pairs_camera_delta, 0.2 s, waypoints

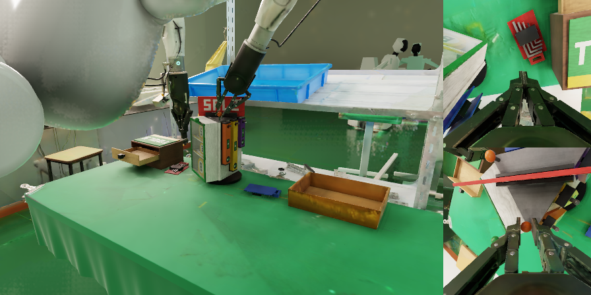R -4 -113 983, -42 74 53, 88 46 5, 16. L -146 -46 1173, 7 96 28, -70 -15 70, 0. Camera 422, 0 -96 -28

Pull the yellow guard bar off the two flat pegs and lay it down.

R: grip=-1 | L: position x=+0 y=+9 z=+11 rotation rx=+2.1 ry=+8.5 rz=+3.0
